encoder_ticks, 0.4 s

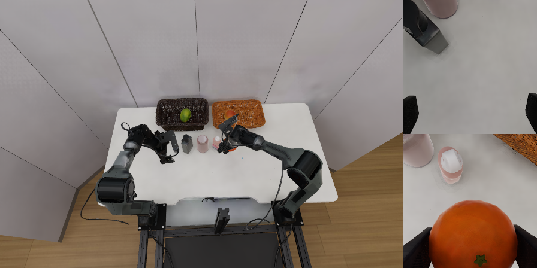R joints 46 96 -69 -20 55 23, 294 -83 165, 32 2 -95, 53 -83 16, 70. L joints -4 83 -54 -24 63 78, 255 209 177, 7 -37 -93, -95 -30 5, 99. Camera -174 42 1078, 50 1 -87, -2 -100 -3
2566,3145,1260,1826,2671,2311,70,2007,2992,1434,1777,2765,2937,99

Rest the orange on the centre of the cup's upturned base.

2576,3334,953,1948,2727,1898,29,2012,2987,1436,1776,2778,2940,99
